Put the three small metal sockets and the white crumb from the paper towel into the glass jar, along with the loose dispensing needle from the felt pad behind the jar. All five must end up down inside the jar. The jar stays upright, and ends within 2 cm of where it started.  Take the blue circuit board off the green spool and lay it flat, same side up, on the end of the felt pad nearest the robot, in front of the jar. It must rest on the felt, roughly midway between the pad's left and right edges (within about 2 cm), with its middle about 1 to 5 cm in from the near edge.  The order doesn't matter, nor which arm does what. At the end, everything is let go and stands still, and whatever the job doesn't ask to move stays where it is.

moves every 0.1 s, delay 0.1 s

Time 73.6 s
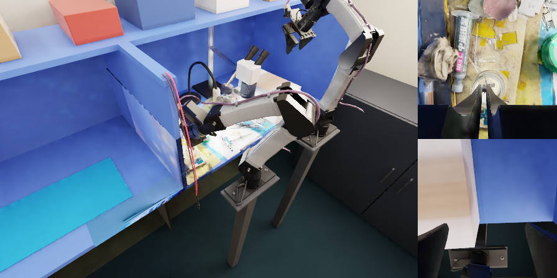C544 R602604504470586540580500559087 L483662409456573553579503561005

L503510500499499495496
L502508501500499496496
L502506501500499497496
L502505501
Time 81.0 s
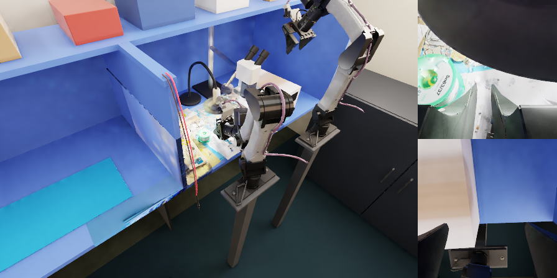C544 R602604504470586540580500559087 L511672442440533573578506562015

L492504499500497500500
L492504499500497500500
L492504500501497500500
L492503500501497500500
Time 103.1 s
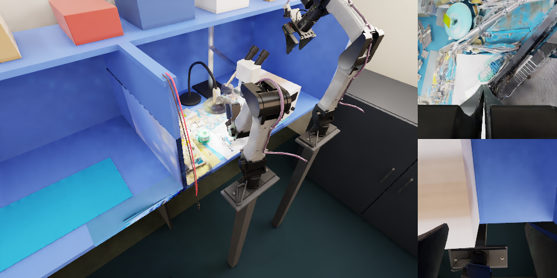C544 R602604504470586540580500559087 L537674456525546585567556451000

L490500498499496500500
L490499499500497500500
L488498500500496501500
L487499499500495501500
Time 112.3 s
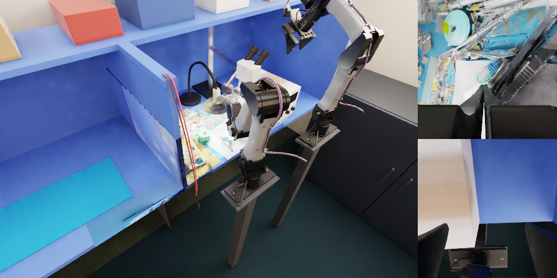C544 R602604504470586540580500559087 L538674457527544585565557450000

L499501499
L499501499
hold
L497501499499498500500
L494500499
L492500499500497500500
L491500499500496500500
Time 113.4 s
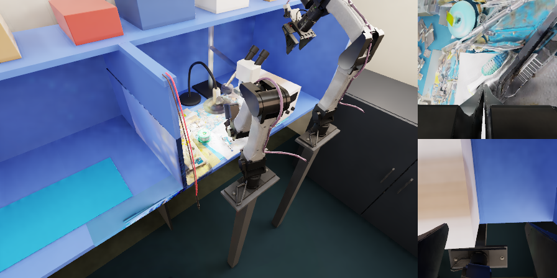C544 R602604504470586540580500559087 L535674456525544586567556452000

L491500499500496501500
L494501499
L495501499
L495501499
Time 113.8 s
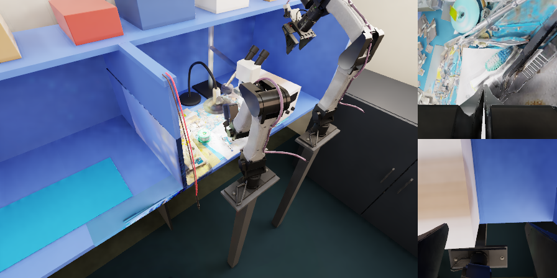C544 R602604504470586540580500559087 L534674456524545586568556453000

L495501499
L496501499
L496501499
L496501499
L494501498499497501500
L492501498499496501500
L491500498500496501500
L491500498500496501500
L493500498499497501500
L495501498
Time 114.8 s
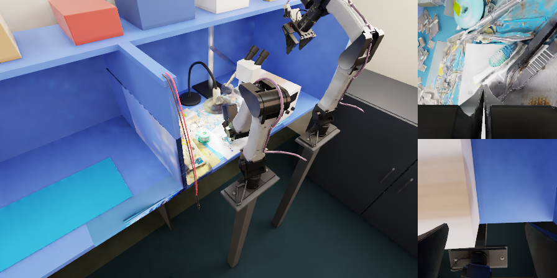C544 R602604504470586540580500559087 L532674456522545587569556454000

L496499499
L496499500
L496499500
L496499500
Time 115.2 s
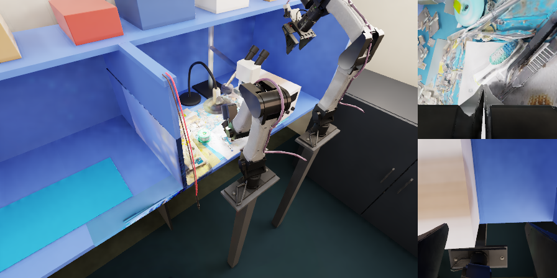C544 R602604504470586540580500559087 L532674455522545587569556454000

L496499500
L496499500
L500497501501499501500
L503494501501500501500
L506490499501501501500
L508486497
L511479498504500499500
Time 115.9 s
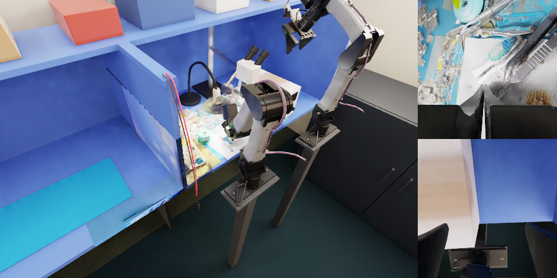C544 R602604504470586540580500559087 L532674453520548585570554453000

L514471500506498498500
L519466497508493494516
L522464493508488490516
L516472491506483486512
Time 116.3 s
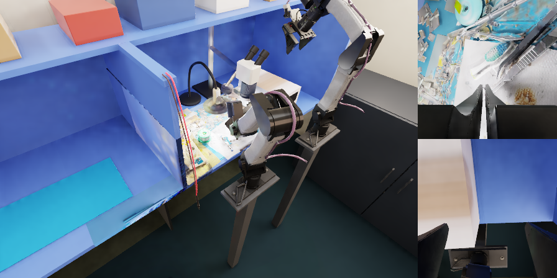C544 R602604504470586540580500559087 L537668450517547587576550458015

L508479493505480484500
L499487496505478484500
L496492496505477484500
L494494498505477485500
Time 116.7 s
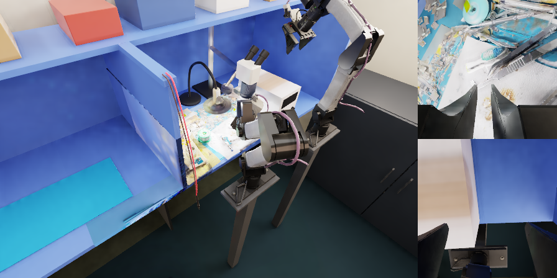C544 R602604504470586540580500559087 L538666446505545589589538476015

L493492501506477485500
L492492502508478484500
L493494502508478484500
L495497501508479483500
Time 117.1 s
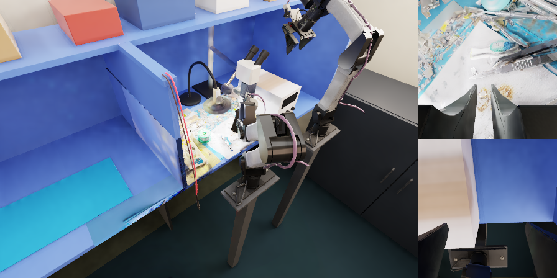C544 R602604504470586540580500559087 L535667445490543589597524500015

L497499501507480483500
L497499501507481482500
L498499501507483484500
L499496503508487487500
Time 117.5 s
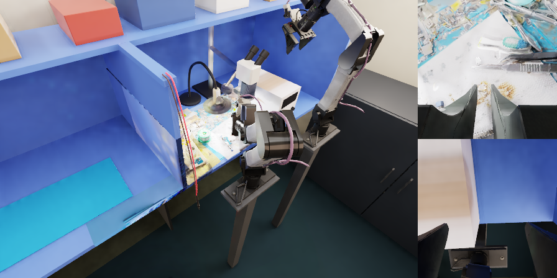C544 R602604504470586540580500559087 L533670443478545586597507521015

L500496504508488487500
L500496505507489486500
L501496505507491487500
L502492508507493489500
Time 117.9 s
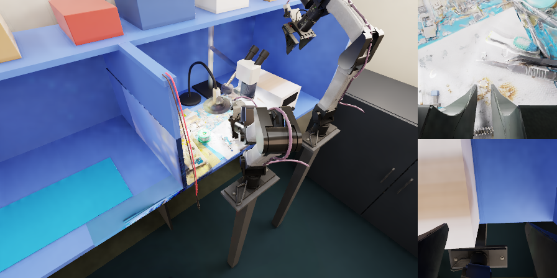C544 R602604504470586540580500559087 L532673443473547584594493534015

L502490510508495490500
L501488510508497493500
L501486511507499496500
L503485511507501499500
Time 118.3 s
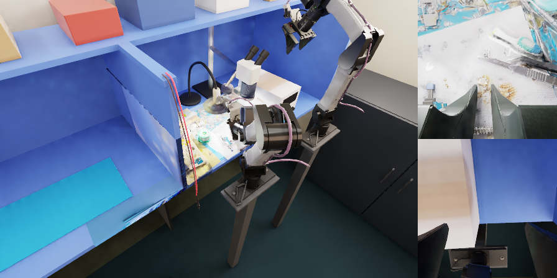C544 R602604504470586540580500559087 L532674442472549583591485540015

L504485511507502500500
L503485511507503500500
L503485511507503500500
L503488508505503500500
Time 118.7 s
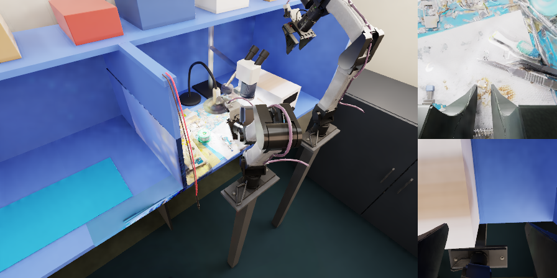C544 R602604504470586540580500559087 L532673443471547584590484540015

L503490507504502501500
L502491506503502501500
L501493504
L501495504
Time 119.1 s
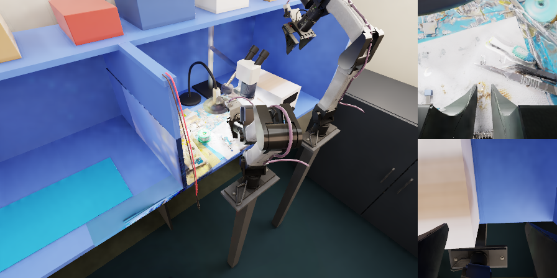C544 R602604504470586540580500559087 L532671444472545585591483539015

L501496503
L500498502
L500498502
hold
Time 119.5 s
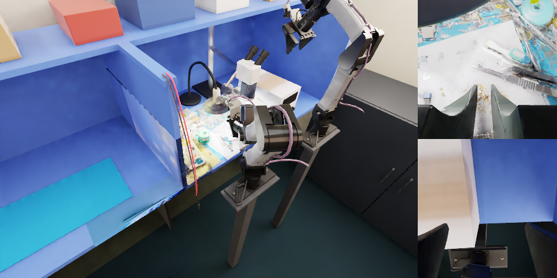C544 R602604504470586540580500559087 L532670445473544586591483538015

hold
hold
L500502499
L500502499
L500502499
L500502499
L500502499
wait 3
L499502501
L498504502
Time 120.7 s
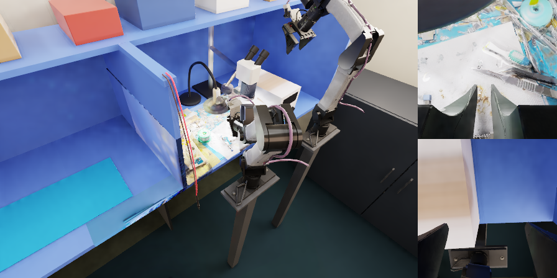C544 R602604504470586540580500559087 L532671445473544586591483538015

L498504504
L498504505501499501500
L497503505
L497503505
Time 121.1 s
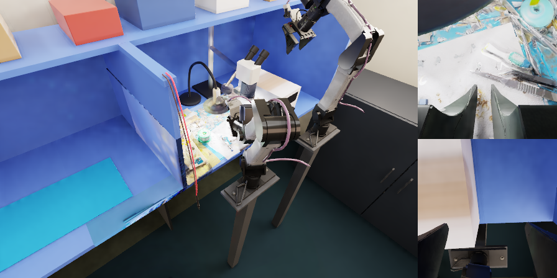C544 R602604504470586540580500559087 L532672447473544586591483537015

L497502505501500502500
L496500506502500503500
L496499506502500503500
L495500505502500503500
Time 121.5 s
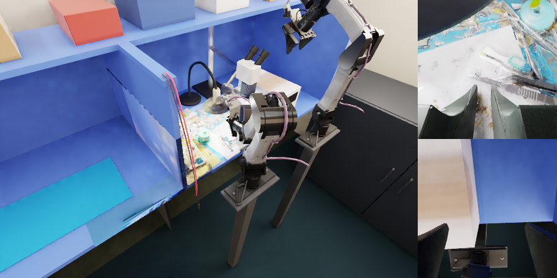C544 R602604504470586540580500559087 L532673449473542587592484536015

L495499505502500503500
L495501504501500504500
L495501504501500504500
L494501504501500504500
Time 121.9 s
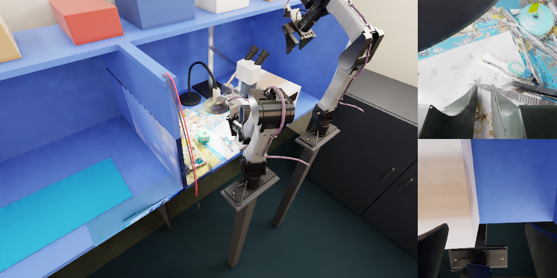C544 R602604504470586540580500559087 L532673451473539588593486535015

L494501504501500505500
L494501504501501505500
L494502503500501506500
L494502502500501506500
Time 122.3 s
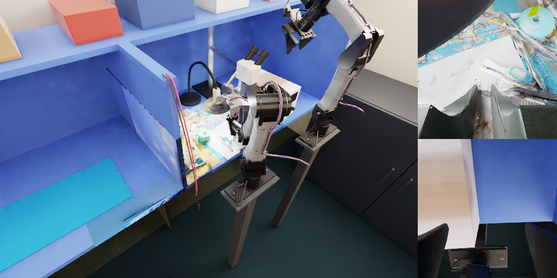C544 R602604504470586540580500559087 L531673452472537589593489534015

L494504502499501507500
L494507501498501507500
L495506499498501505500
L496506497497500503500
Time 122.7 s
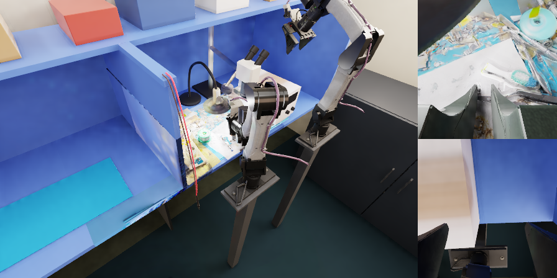C544 R602604504470586540580500559087 L530674454472534590595495532015

L497505496497500502500
L497505496
L497505496
L497505496
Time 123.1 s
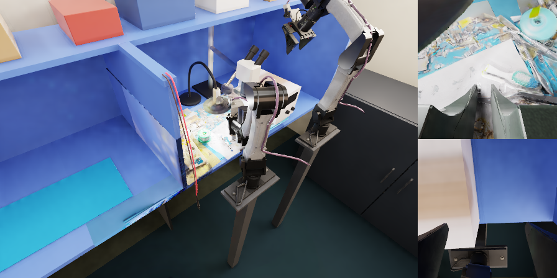C544 R602604504470586540580500559087 L530674454472534590595496531015

L497505496
L498505496
L499504497
L500504497
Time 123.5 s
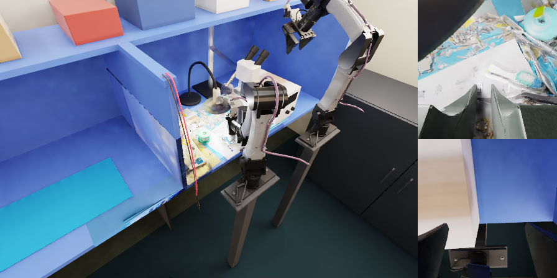C544 R602604504470586540580500559087 L529674453471535589595497532015

L500503497
L501503498
L501502498
L500503498
L501502498
L500500498500499499500
L498497498
L497497499501498500500
L495496500502498500500
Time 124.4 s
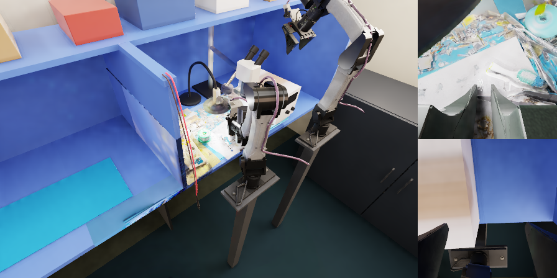C544 R602604504470586540580500559087 L529674453471536589595497532015

L495498501503498500500
L495499502503498500500
L498500502
L499502500
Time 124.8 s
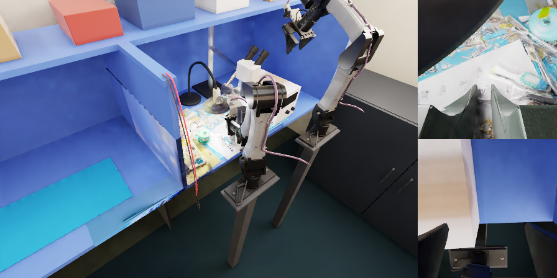C544 R602604504470586540580500559087 L527674454470534589594497533015

L499502499
L499502498
L500502498
L500502498
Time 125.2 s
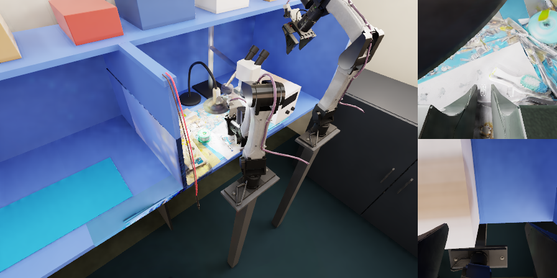C544 R602604504470586540580500559087 L527674454470533589594497533015

L500502498
L500502498
L500502497
L500502498
L500502498499499499485
L500502498499499499485
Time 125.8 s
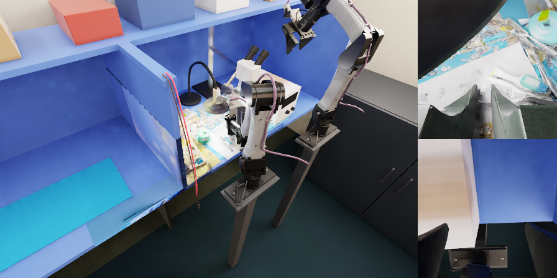C544 R602604504470586540580500559087 L527674454468533589594497535005

L501501498500500499494
L501501499500501499495
L502501498500501499495
L502498499
L501494500502500499495
L501494500
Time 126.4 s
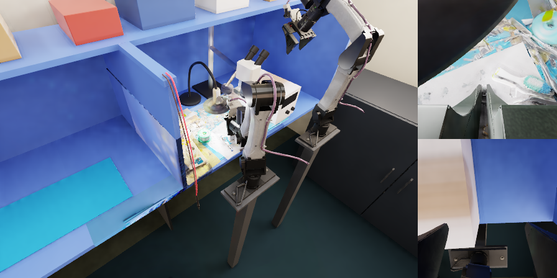C544 R602604504470586540580500559087 L527674454468533589594497535005

L501495501
L501495501
L501495501
L501495501
L501495501
L501495501
L501495501
L501495501
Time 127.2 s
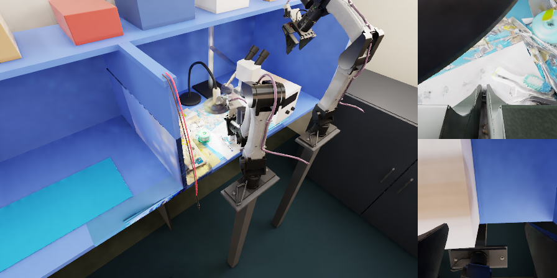C544 R602604504470586540580500559087 L527674453468533589594497535005

L501495502
L501496502
L500497502
L500498501
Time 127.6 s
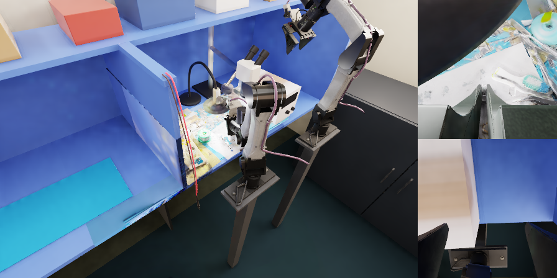C544 R602604504470586540580500559087 L527674453468533589594496535005

L500498501
L500499501
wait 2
L503497499500500496495
L507494497501499491495
L507491497502498491495
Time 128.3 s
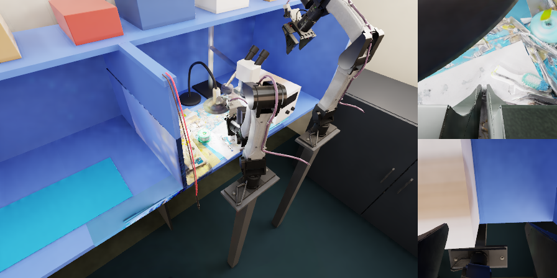C544 R602604504470586540580500559087 L528673452469535588593494535005

L507492498502498492495
L505498496500498493495
L505499496499498494495
L505499495499499495495
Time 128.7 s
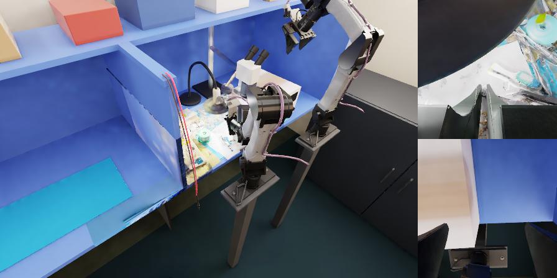C544 R602604504470586540580500559087 L529672451469537588592487537005

L505498495499499496495
L505497495499499496495
L505498495499500497495
L505496496500500497495
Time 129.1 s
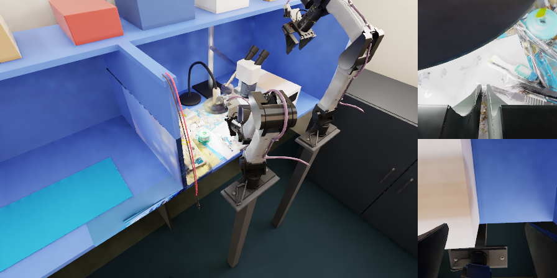C544 R602604504470586540580500559087 L529671449470539587591484539005

L505497495
L506496495
L506495494
L503493494500501499495
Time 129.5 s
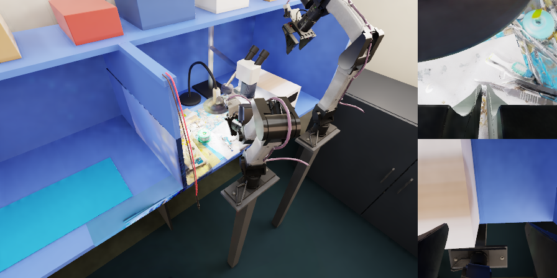C544 R602604504470586540580500559087 L531669447471540587591482538005

L501489495501502500495
L496480494503502502495
L491470494504503504495
L480467490502501506495
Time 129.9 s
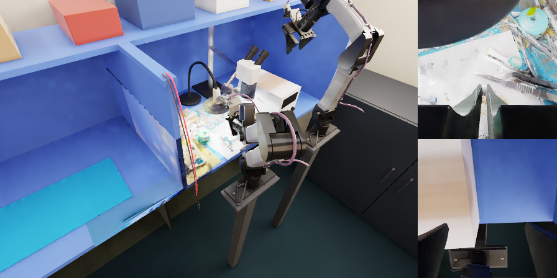C544 R602604504470586540580500559087 L530665443472540587591482538005

L474466488499499507495
L475466492500499507495
L472469492499499507495
L468474489495498506495
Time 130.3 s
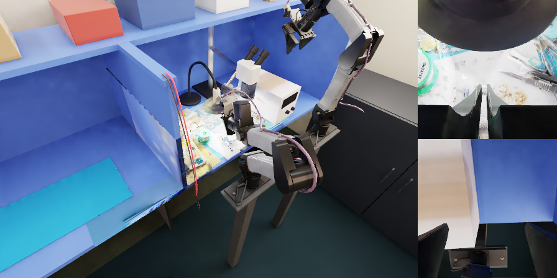C544 R602604504470586540580500559087 L521659437465541584589487543005

L467480488493498506495
L467478489494499506495
L465481487493499506495
L466483486492500506495
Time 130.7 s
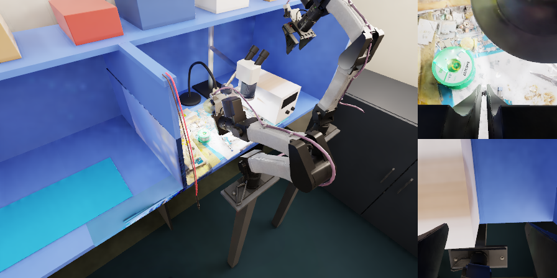C544 R602604504470586540580500559087 L509657430458549576585493552005

L466484486492500506495
L465483485492501505495
L465484484493501505495
L464484483494501505495
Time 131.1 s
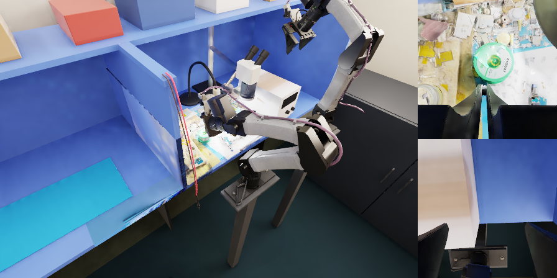C544 R602604504470586540580500559087 L498655422453557568582499557005

L465484482494502505495
L466484483494502505495
L466487482494501504495
L467491480493500503495
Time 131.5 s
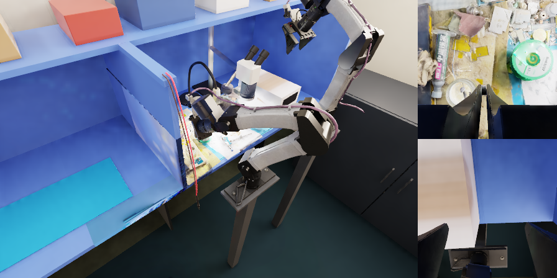C544 R602604504470586540580500559087 L488655414451562561579504561005

L475491487495501503495
L485496495497503501495
L492502501498503499495
L495508501497502496495
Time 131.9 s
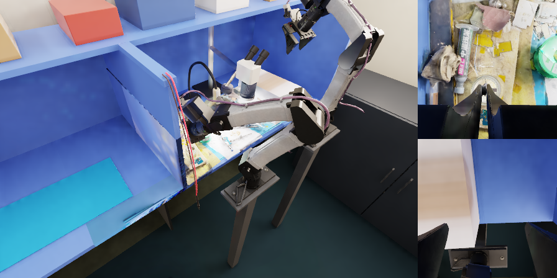C544 R602604504470586540580500559087 L484657410452566557579505561005

L496509501497501495495
L495505501498501497495
L495503500498500498495
L495502500498500499495
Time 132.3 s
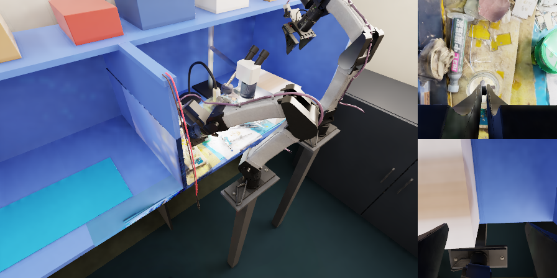C544 R602604504470586540580500559087 L484661409456571555579502561005

L495504499498500498495
L495503499
L495503498498499499495
L495504498497499499495
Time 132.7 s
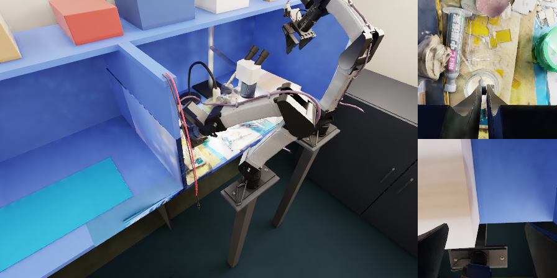C544 R602604504470586540580500559087 L485663409458573555579500561005

L496506497497499498495
L496505497497499498495
L496503498
L495501498
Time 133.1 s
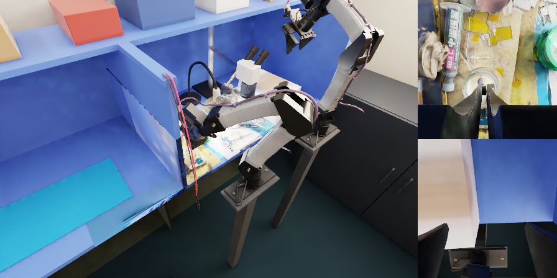C544 R602604504470586540580500559087 L485665409460574553579499561005

L495500498
L495499498
L495499498
L495498499
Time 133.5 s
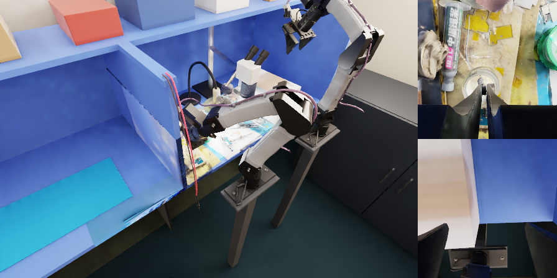C544 R602604504470586540580500559087 L485666409460575553579499561005

L495497499
L496496500
L497497500
L498498501
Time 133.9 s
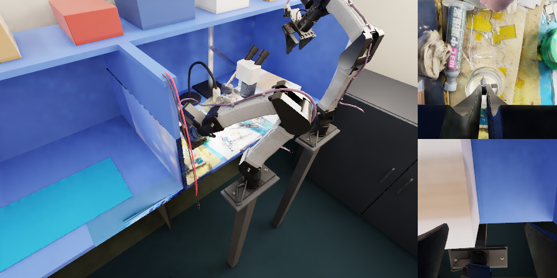C544 R602604504470586540580500559087 L484665408459575552579500562005

hold
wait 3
L500500500500500500514
L500500500500500500505
hold
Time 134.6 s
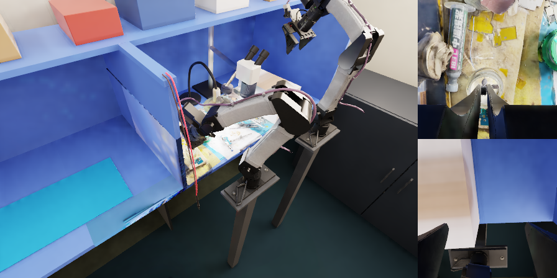C544 R602604504470586540580500559087 L484665408459575552579500562014

hold
hold
hold
hold
